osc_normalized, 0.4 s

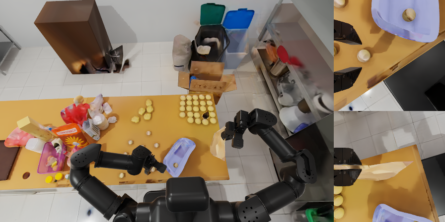R 393 -312 240, 0 0 -100, 27 96 0, 9. L 260 171 63, 0 0 -100, -82 57 0, 52. Camera 53 54 1228, 49 0 -87, -4 -100 -2

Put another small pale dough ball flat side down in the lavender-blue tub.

[0.000, 0.000, 0.000, 0.000, 0.000, 0.000, 1.00, 0.003, -0.004, -0.160, -0.004, -0.003, 0.000, 0.01]
